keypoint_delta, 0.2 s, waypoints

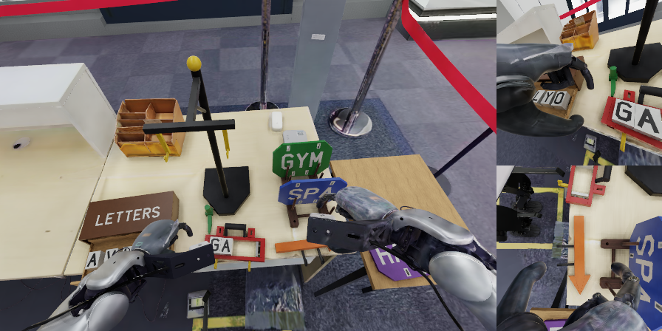R 155 468 174, -32 95 -1, -10 -2 99, 77, tips 72 59 132, 64 161 132, 38 110 68, 21 117 74, -1 120 70. L -173 572 157, 33 94 3, 6 1 -100, 50, tips 54 -88 138, 45 -157 139, 17 -115 74, -1 -124 83, -22 -128 77. Camera 638, -3 82 58, 100 3 0

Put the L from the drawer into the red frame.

R500500499499501496499501505t500501500i500500500 L478501495506499495507498504t500499500i500499500r500500500
